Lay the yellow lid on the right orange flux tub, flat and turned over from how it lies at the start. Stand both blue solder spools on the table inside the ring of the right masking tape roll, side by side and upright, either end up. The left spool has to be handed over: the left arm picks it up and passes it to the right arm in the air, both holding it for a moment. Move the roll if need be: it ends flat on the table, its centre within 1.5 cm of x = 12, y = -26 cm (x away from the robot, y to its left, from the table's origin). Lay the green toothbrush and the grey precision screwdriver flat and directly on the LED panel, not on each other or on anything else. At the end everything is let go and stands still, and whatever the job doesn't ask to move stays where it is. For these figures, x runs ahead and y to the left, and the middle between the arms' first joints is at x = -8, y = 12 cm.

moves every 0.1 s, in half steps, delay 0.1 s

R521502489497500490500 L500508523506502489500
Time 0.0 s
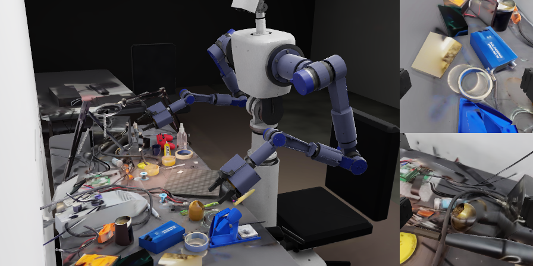C520 R420678764414538467456474586082e556663836 L510676572425561475467498594082e641664614

R544506480494500481500 L503516548513502477500
R566508467493498474500 L504522576521502465500
R580512457491498467500 L505528596527504455500
R571518445494500466500 L504530606526504452500
R557524438495500468500 L500528609526504452500
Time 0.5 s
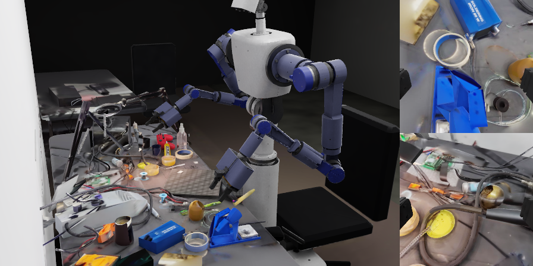C520 R436681755425555463450490586082e558664831 L512683589447584488467492594082e621671614

R533534427497500473491 L503532608524504458500
R515544420502500477491 L505538606520502463500
R494550412506502483489e477528377 L510544606513498471491
R485556407507502486492e474520375 L511548602506496477491
R482558406507500486490 L516554600501496481481
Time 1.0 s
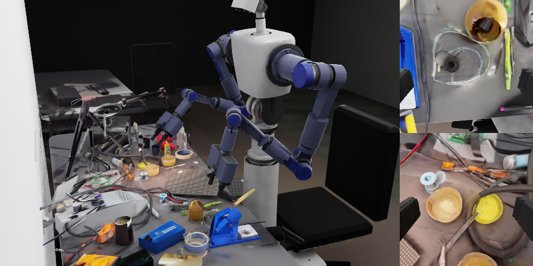C520 R441694731440572465449500586068e553671803 L513695619481598505463488592075e599672626

R479560407508500484492 L518558596494494487484
R479556411507500486490 L518560590491492495479
R482552417507500488493 L518558583488492498484
R486538435506502489494 L519544565490494498486
R489528453505502491500 L515532546494498500491
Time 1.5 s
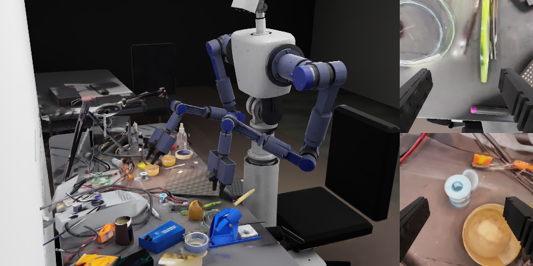C520 R437708709450581470449501586054e544672780 L516710641487599494457499590045e606670637

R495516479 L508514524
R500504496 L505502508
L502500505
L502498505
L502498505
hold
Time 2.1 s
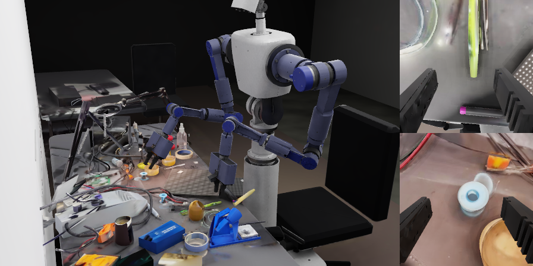C520 R436709706451582471449501586052e541671775 L517712643487599493456501590042e608669638

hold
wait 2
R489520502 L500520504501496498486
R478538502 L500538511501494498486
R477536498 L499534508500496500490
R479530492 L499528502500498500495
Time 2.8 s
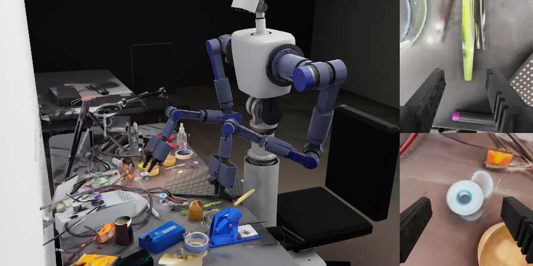C520 R433714706451582471449501586052e540672775 L517716645487599493454500589029e609668639

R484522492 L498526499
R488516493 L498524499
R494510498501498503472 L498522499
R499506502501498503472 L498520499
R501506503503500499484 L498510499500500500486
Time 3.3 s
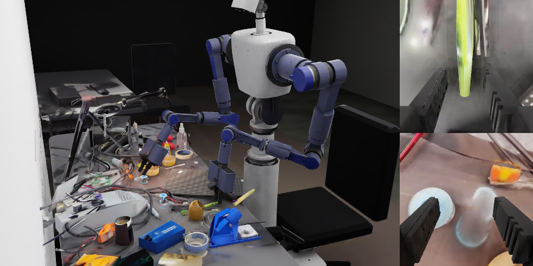C520 R429716702449580469449501586029e537672774 L516723646487599493453500588026e610669638

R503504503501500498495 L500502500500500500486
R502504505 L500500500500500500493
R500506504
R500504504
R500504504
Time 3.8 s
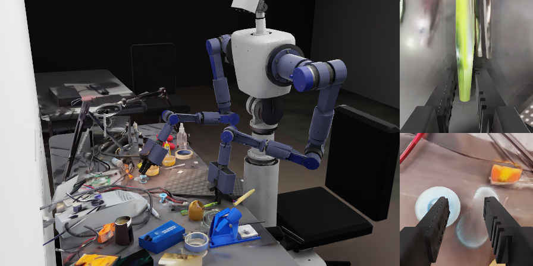C520 R429716702449580468449502586026e537672775 L517724645487599493453500588014e610669638

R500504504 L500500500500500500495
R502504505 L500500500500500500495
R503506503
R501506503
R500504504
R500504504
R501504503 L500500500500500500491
